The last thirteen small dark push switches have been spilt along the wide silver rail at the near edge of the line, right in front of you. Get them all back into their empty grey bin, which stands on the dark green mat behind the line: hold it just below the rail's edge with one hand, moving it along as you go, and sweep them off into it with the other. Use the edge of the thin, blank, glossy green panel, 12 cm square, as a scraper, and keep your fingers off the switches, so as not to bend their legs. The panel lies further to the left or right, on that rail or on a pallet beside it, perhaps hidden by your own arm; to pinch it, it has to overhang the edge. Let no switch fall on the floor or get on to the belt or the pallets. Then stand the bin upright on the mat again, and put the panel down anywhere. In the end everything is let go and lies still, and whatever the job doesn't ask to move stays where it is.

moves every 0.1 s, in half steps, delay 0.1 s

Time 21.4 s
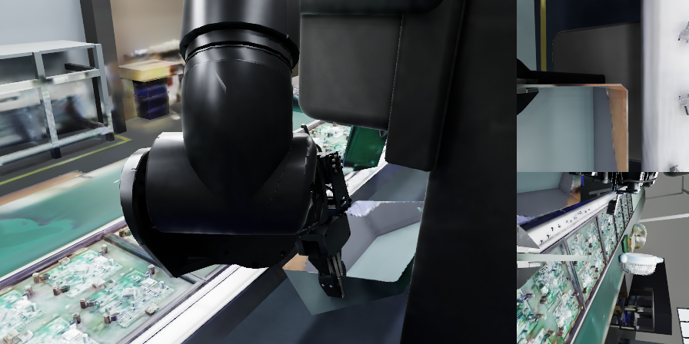C523 R573581499414523455454503589008e622513470 L532614390525596486557497582003e497533322

R494532492 L543508562
R496518498 L527502537
R496506501 L509498516
hold
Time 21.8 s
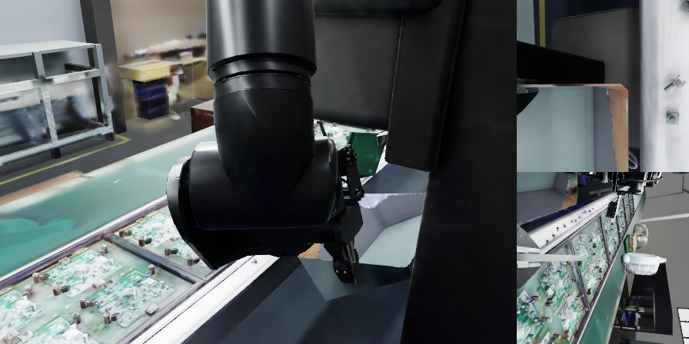C523 R572586497414523455455503589008e618517472 L540616400526596487556496582003e503538331

hold
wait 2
R500504500
R500508500
R500508500
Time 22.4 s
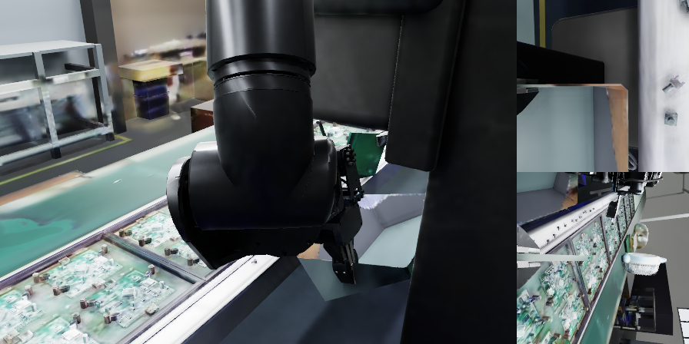C523 R572586498414523455454503589008e617518472 L539616400526596486556497582003e503538332

R500506500
R498504501e498496511
R499504498e498496514
R500506497
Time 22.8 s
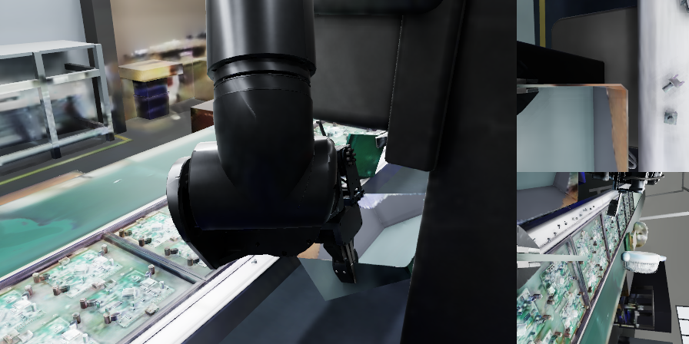C523 R572587498413523456455503589008e616519473 L540616401526596487556496582003e503538332

R502506499
R500500500
R500500500500500500494
R502498499
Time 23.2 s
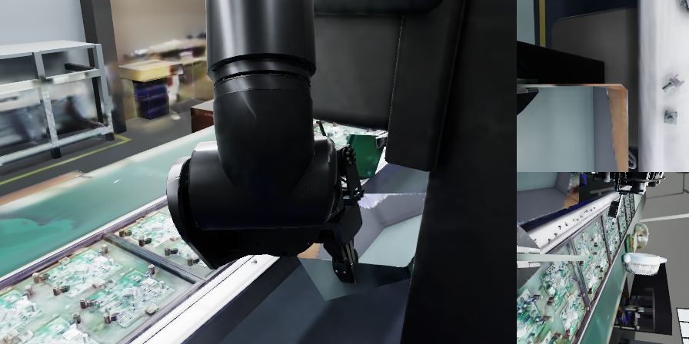C523 R572587498414523455454503589008e616518474 L540616401526596487556496582003e503538332

hold
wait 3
R501496502 L494500505
R503494500500502497494 L485498511500498500498
R499496496 L486500508
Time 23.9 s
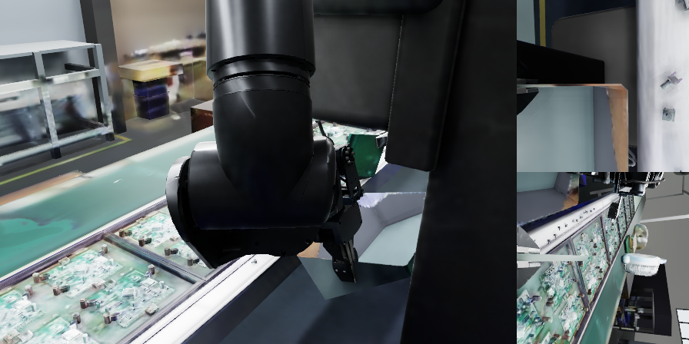C523 R571587498414523455455503589008e616518474 L539616401526596487556496582003e503538332

R499498488 L494502502
R489500481
R481500471
R480500465e514482502
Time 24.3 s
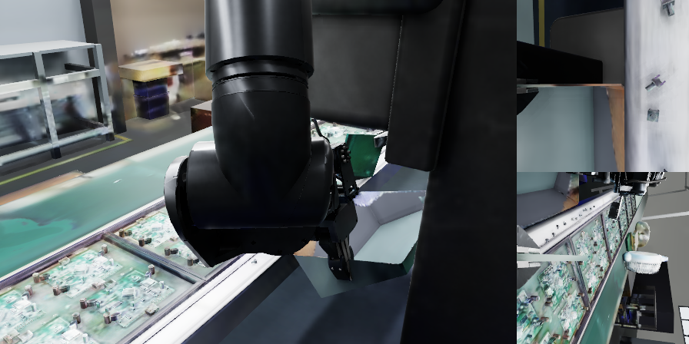C523 R569586496413524456456503590008e619515473 L538615402526596487556496583003e502538332

R480500465e512482503 Le487502502
R480500460 Le484502502
R479500461
R480500463
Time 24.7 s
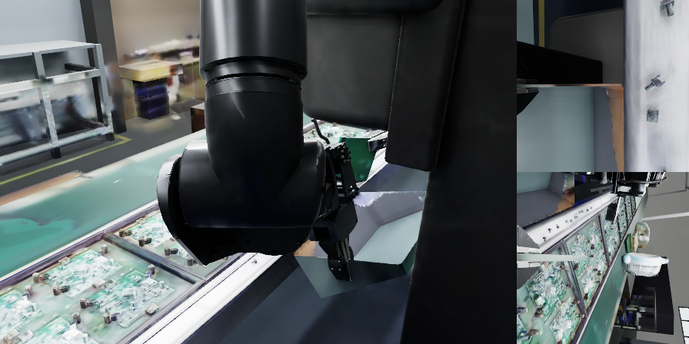C523 R564586489413524456455502589008e621512473 L538616402526596487556496583003e501538333

R480500463
R480500463
R480498465
R480498465
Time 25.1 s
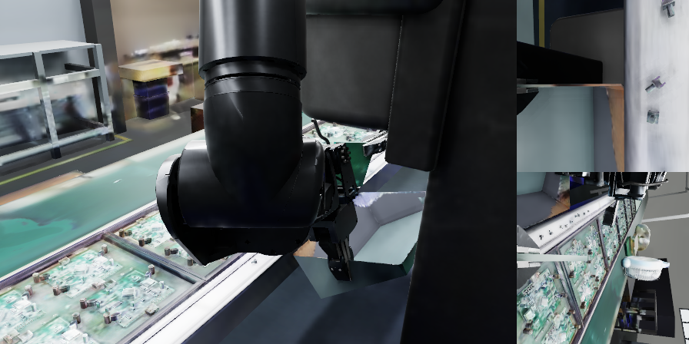C523 R560587482414524456455503589008e624511471 L538616402526596487556496583003e501538333

R478500464
R478500464 Le485502503
R477498465 Le484502502
R478498467
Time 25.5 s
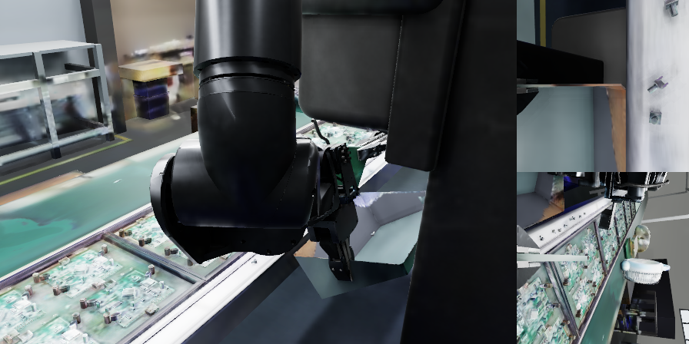C523 R555587475414524455455503589008e625510468 L538616402526596487556496583003e500538333

R480498465
R478498464
R477498465
R477498465
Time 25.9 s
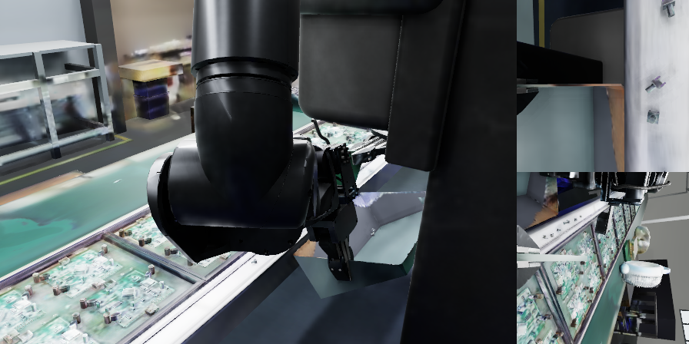C523 R551587469414524455455503589008e626509466 L538616402526596487556496583003e499538333

R478498467
R478498467 L498500497
R477500465 L495500494e480498497
R477500465 L489500485e475496489
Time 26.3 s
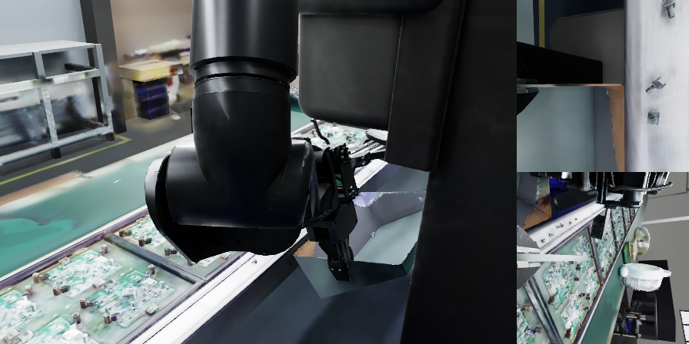C523 R546587462414524455455503589008e627509462 L538616402526596487556496583003e498538332

R477498465 L482500479
R476498463 L480500473
R476498463 L480500473
R486498478 L487500482
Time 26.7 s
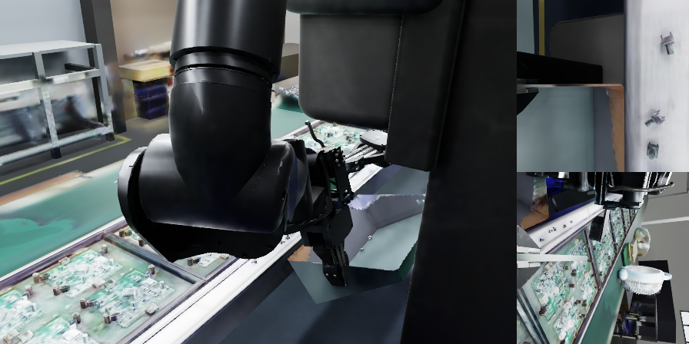C523 R541587455414524456455503589008e627510458 L534616397526596487556496583003e494537329

R496498491 L495500494
hold
hold
R495500494 L496500491
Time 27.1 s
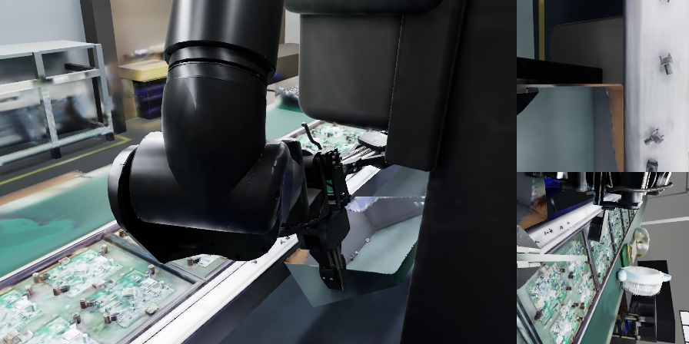C523 R540587453414524456455503589008e627510457 L533616396526596487556496583003e493536328

R492500489 L489500481
R487500479 L482502476
R481500471 L481500474
R478498467 L479500471
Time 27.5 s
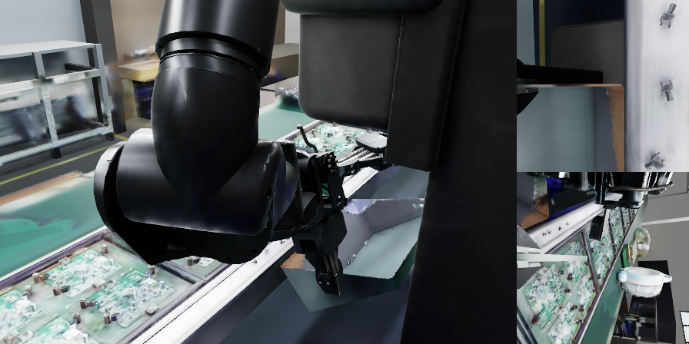C523 R538587451414524456455503589008e627510455 L531616392526596487556496583003e491534325

R477498465 L479500468
R477498465 L475500466
R477498465 L477500465
R476498463 L475502466
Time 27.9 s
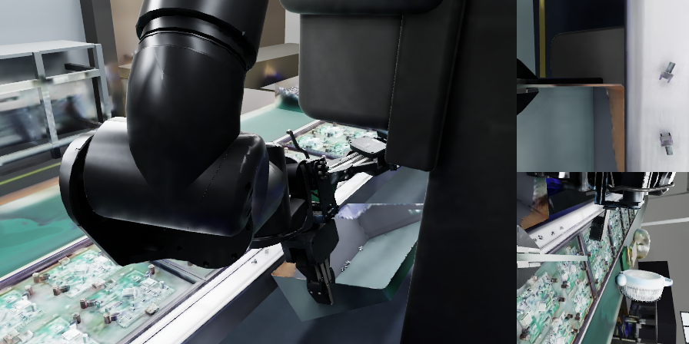C523 R534587444414524455455503589008e626511451 L527616386526596487556496583003e487531320

R476498463 L477500465
R475496466 L475500466
R475498466 L477500465
R474498465 L475500466
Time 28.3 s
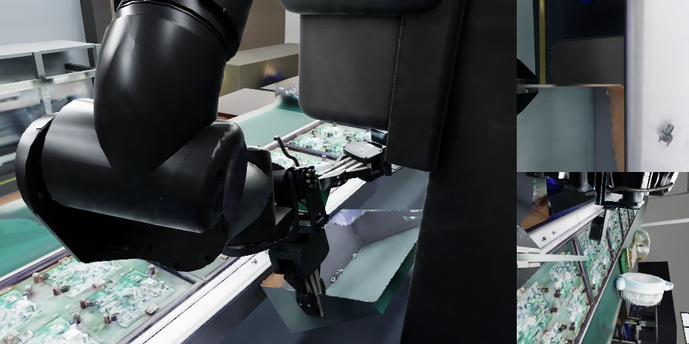C523 R530587438414525455455503589008e625512448 L522616380526596487556496583003e484527315

R472498466 L477500465
R474496467 L474500465
R474496467 L476500463
R474498465 L475502466
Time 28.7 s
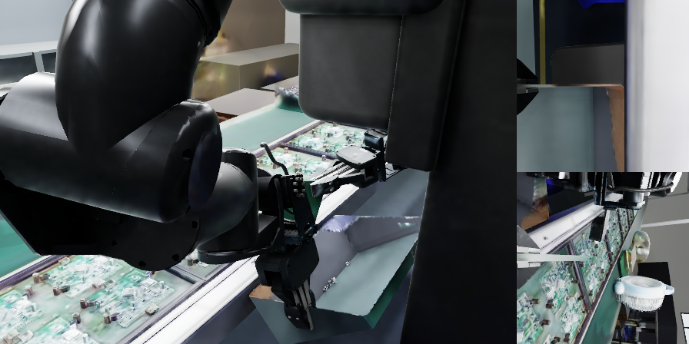C523 R525587431414525455455503589008e624513443 L518616373526596487556496583003e480523311

R472498466 L477500465
R474498467 L474500465
R474496467e494508499 L476500463
R474496465500498500494e495510506 L476500463
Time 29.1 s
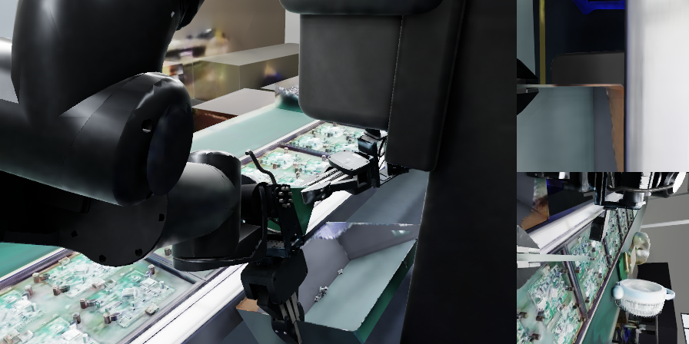C523 R519587423414525456455503589008e622515439 L512616365526596487556496583003e475517307

R476498463501492502494 L474500462
R477498465500484503494 L474500465
R477498465498476501494 L476500468
R479498468500464500494 L483500477
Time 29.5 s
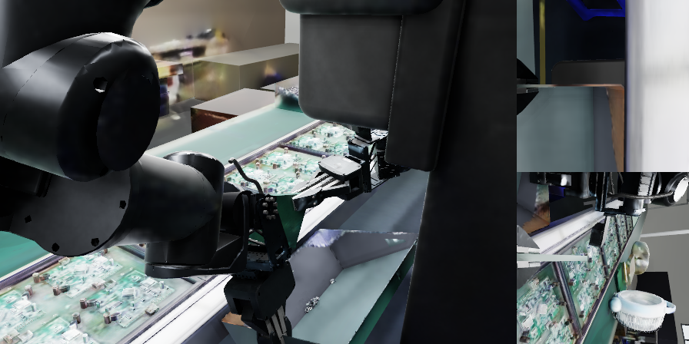C523 R515587416418524449448504585008e620518441 L507616358526596487556496583003e472511304

R483496470501456502494 L490500483
R487488485502460503494 L496500491
R489480495502462503494 L498500497
R489474518501476502494
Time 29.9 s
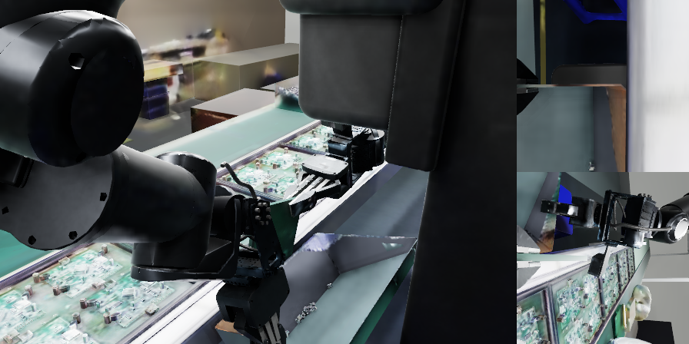C523 R513586410436524427426504567008e616523449 L506616356526596487556496583003e470509303

R487470539501488502494
R487478554501498502494e501498539
R486484565
R492494540
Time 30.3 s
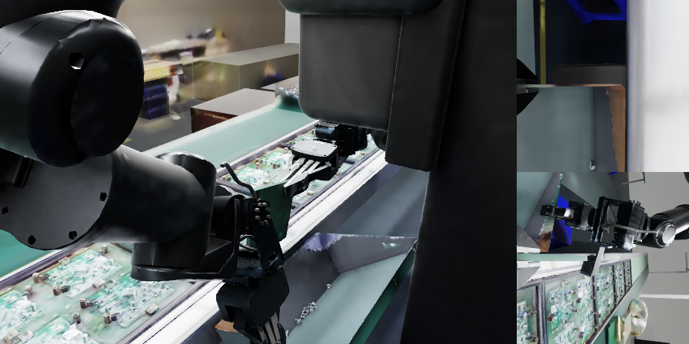C523 R511581418441524422421504561008e614524456 L506616356526596487556496583003e470509303

R496498515
hold
hold
R512498516500504500494
R524498529
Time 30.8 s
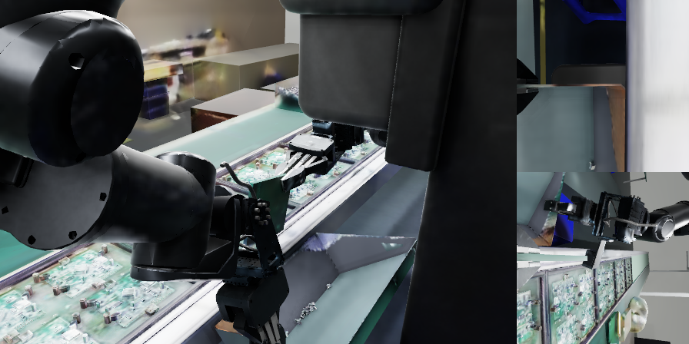C523 R510580422441524423421503562008e615523459 L506616356526596487556496583003e470509303

R551500559502508499494
R572498584502512499494
R587504598502514496494 L500492500
R592504601500514497494 L500484497
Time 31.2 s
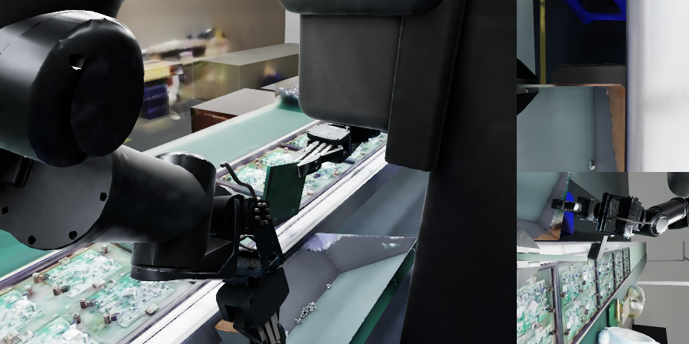C523 R520578435435523427426502567008e621517463 L506615356526596487556496583003e470508303

R593502603500514497494 L497454500
R593504603501514494494 L494430499
R593502603501512494494 L478408514
R591502604502510496494 L465394523
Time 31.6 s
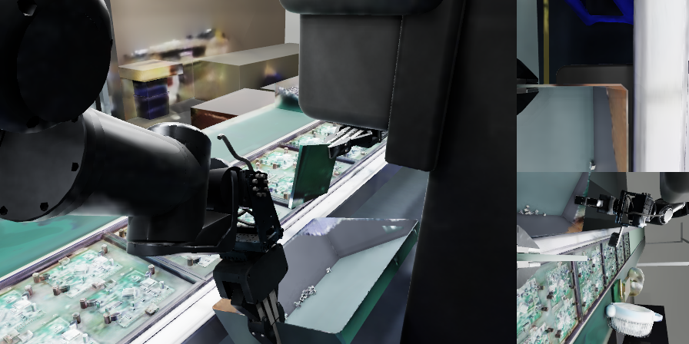C523 R538577457428522434433503574008e626507469 L505604356526595486556496583003e466503301

R589502604502508496494 L444400539502502503498
R587504605502508496494 L431410548504502505498
R585504606503508498494 L415440560507502510498
R582504608503508498494 L405468570509500513498
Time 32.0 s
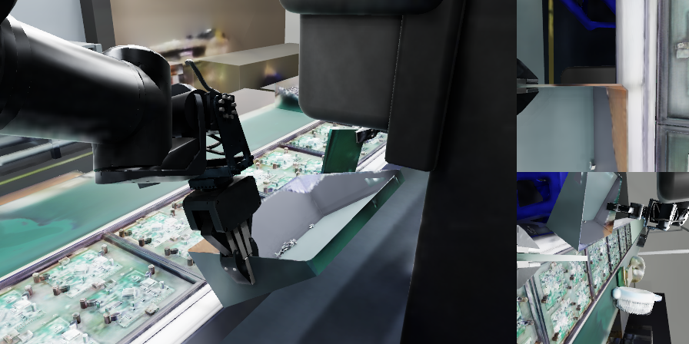C523 R556576478424523439438503578008e627504475 L494585364526596487556496583003e459494301

R577502608500508497494 L398492577512498516498
R573502603499508498494 L390506583513500518498
R548502586489516505494 L391510585510500517498e497562540
R526502573480524510494 L391510588513498518498
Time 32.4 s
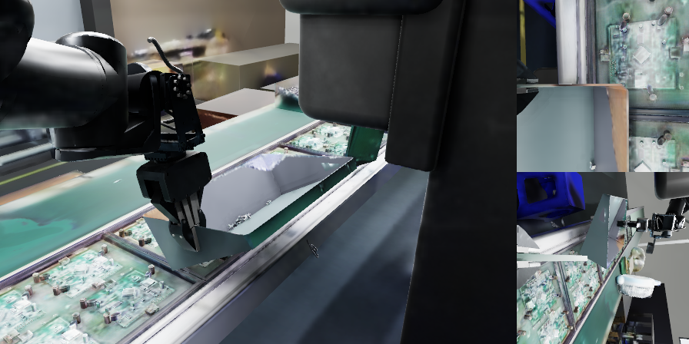C523 R572575499420522443443505582008e622507479 L474584379516599493558497582003e456500306

R504502552468532514494 L392510587515498517498
R488500544462538516494 L390510583513498518498
R489506528456532515494 L391508585510498517498
R490504530456532518494 L391508585512498516498
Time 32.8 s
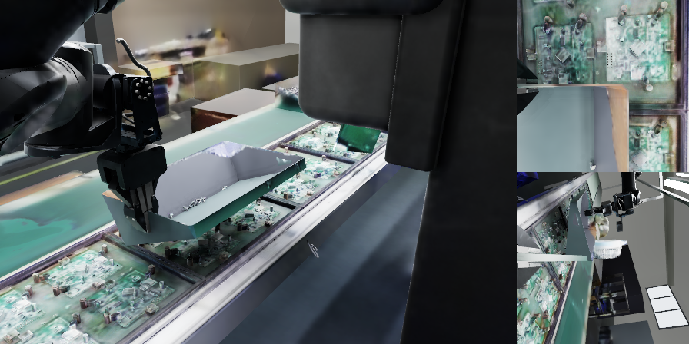C523 R573575510408504460462519590008e617513480 L456586393506600501558496582003e454510315

R490502530455534520494 L394510585512498516498
R489502533457536519494 L394508583512498516498
R490502534459536518494 L396508584512500516498e467510574
R494500532457536519494 L393508581511498515498e468506575
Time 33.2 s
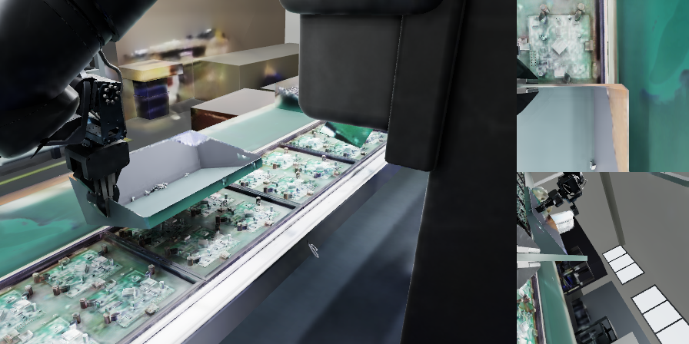C523 R571575518402481492483548586008e616517476 L432588412493599510558496581003e449517331

R505512521456536518494 L394508583511498515498
R517524513456536518494 L394508583512498516498
R531536502456536518494 L398514580512500516498
R541544495457536516494 L396518579511502515498
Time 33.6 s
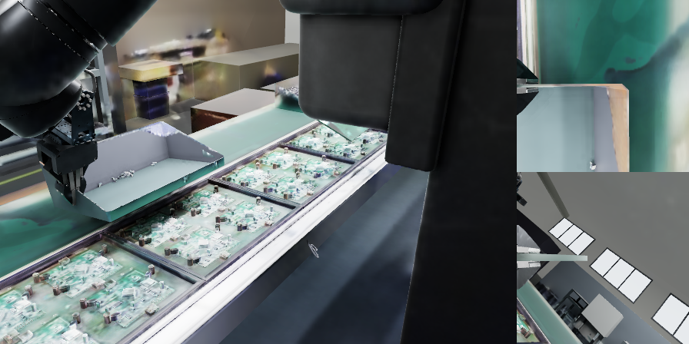C523 R573578523408471526496573569008e617519469 L411591429481597518558496581003e444517347

R548550494456538515494 L406522572508502514498
R548550494455538516494 L414522566508500514498
R547550493457538516494 L442528545506500508498
R547550493457536516494e496510451 L465530526504498505498
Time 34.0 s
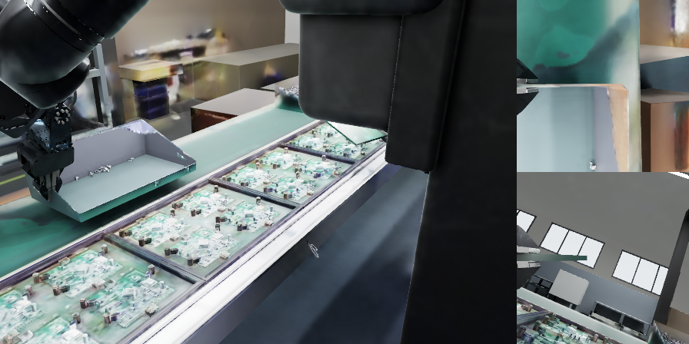C523 R582588523424474559501591542008e616522461 L393597443473593525560496580003e441515363

R547550493457536516494 L480534510
R551548495459538515494 L491534504
R537544493467528512494 L496520501
R527540493477520509494 L496504501
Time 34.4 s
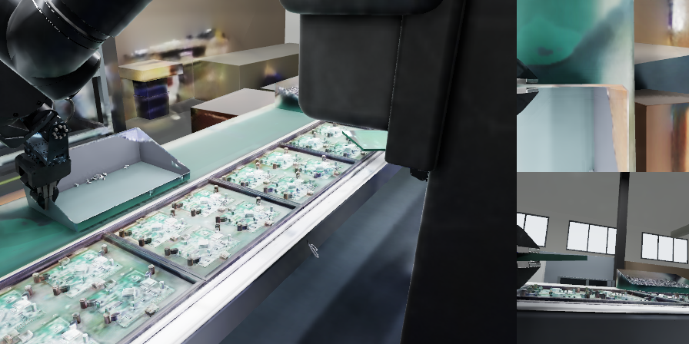C523 R590598523443487581498599515008e615523454 L390603445472592526560496580003e441515370

R516538498488512504494 L494498502
R504536499496504501494 L494498502
R496534501 L497498502
R494536502 L497498502
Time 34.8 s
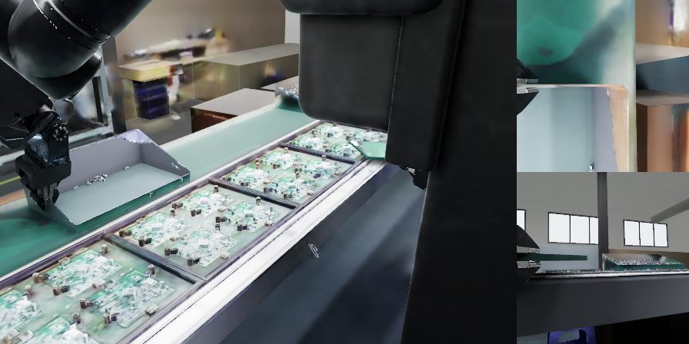C523 R594605522451494587495600504008e611527454 L390604445472593525560496580003e441515370

R492522503
R492508506
hold
hold
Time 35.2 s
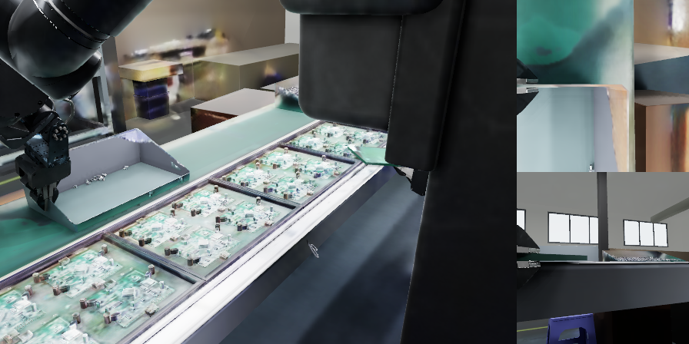C523 R594609522451493587495600504008e604532458 L389604445471592526560496580003e441515370

hold
hold
R499500498500500500526 L499500498500500500536
R500500500500500500526 L499500498500500500536
R500500500500500500520 L500502497500500500527
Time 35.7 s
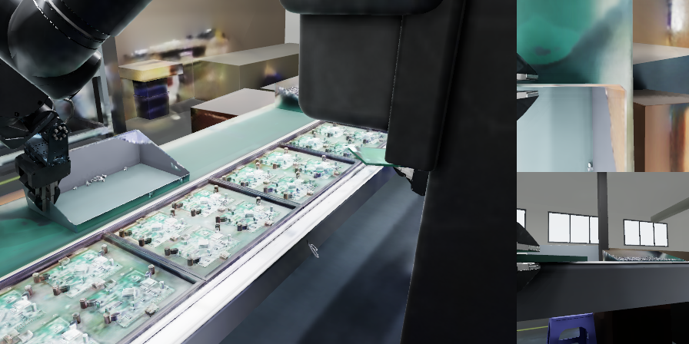C523 R594609522451494587495600504020e604532458 L389603445471592526560496580021e441515370

R500500500500500500505 L500502497499500498508
hold
hold
hold
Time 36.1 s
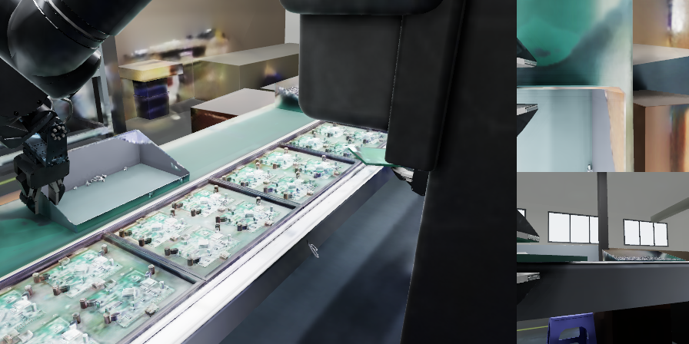C523 R594610522451494587495600504032e604532458 L389603445471592526559496580037e441515370

hold
R504502492 L506490498
R508502484 L508476494
R518506467 L511450485
R526506451 L518432477
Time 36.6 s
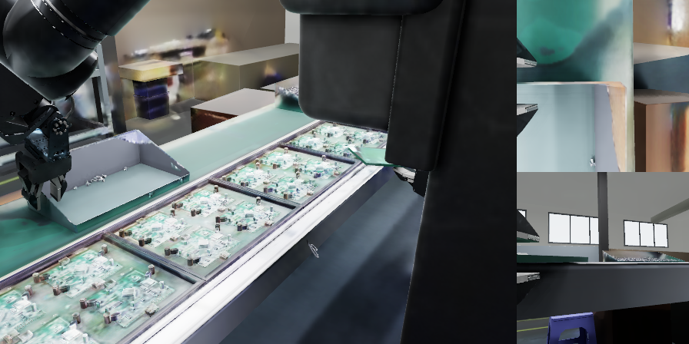C523 R595609520451493587494600505032e603532458 L391600444472593525560496580037e441515367

R533508441 L521420477
R533506436496502498500 L522418476
R517506463 L511450487
R507504485 L499486496
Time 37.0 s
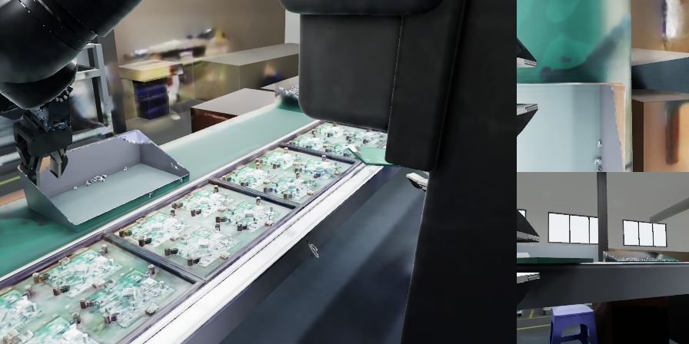C523 R601610509451494587495600504032e599534457 L395585440472593525560496580037e440514357

hold
hold
hold
hold
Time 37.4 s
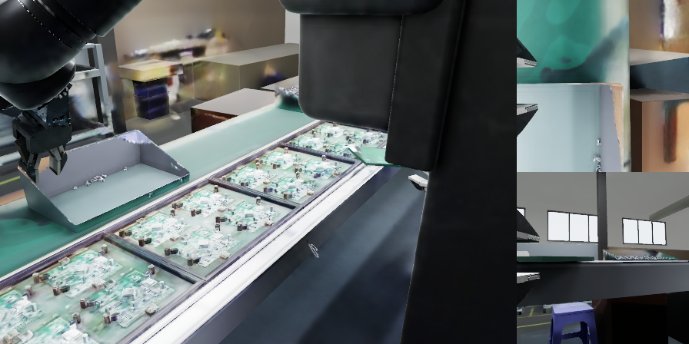C523 R601610508451495587495600503032e599534457 L396584440472592526560496580037e440514356

hold
hold
hold
hold
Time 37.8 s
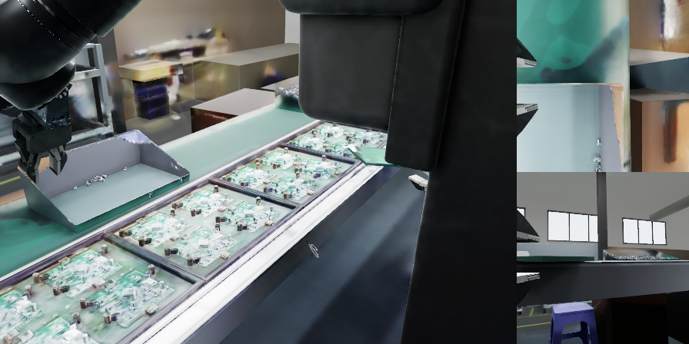C523 R601610508451495587495600503032e599534457 L396584440472592526560496580037e440514356

hold
hold
hold
hold
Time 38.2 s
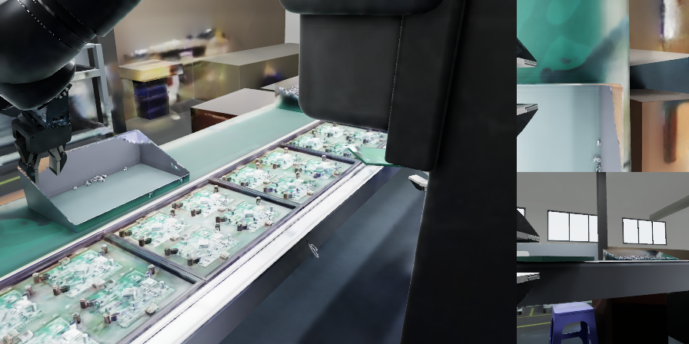C523 R601610508451495587495600503032e599534457 L395584440472592526560496580037e440514356

hold
hold
hold
hold
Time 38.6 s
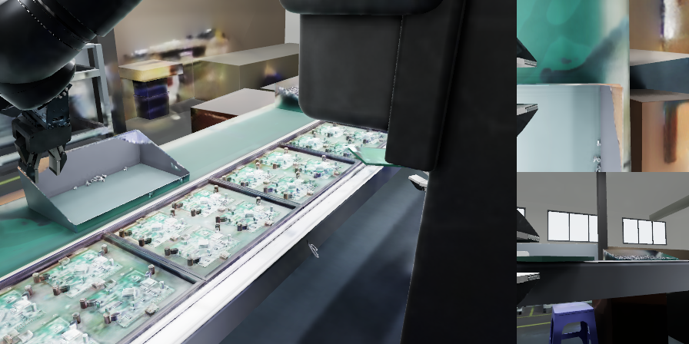C523 R601610508451495587495600503032e599534457 L395584440472592526560496580037e440514356

done
